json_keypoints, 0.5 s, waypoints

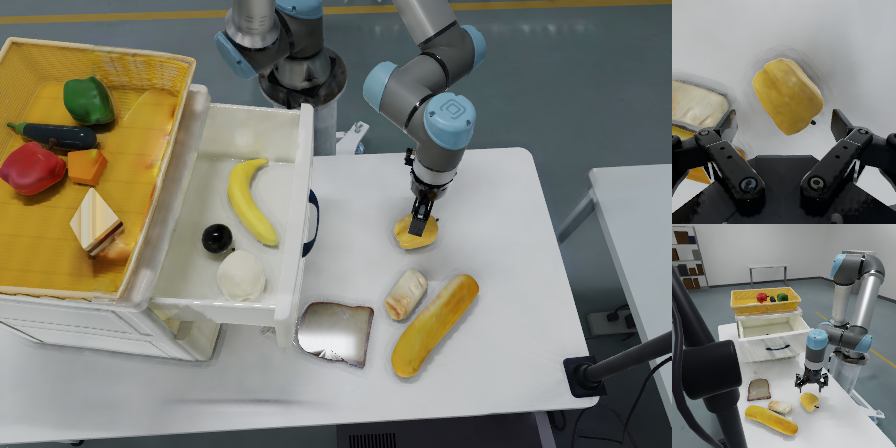R 326 445 101, 1 0 -100, -99 -12 -1, 88. Camera 832 501 967, -42 -21 -88, -43 90 0
{"arm": {"points": [324.8, 445.2, 220.8, 379.0, 451.4, 101.1, 272.1, 438.7, 100.4]}}

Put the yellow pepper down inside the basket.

{"arm": {"points": [320.1, 443.5, 196.9, 359.8, 480.9, 77.2, 281.9, 406.7, 76.5]}}
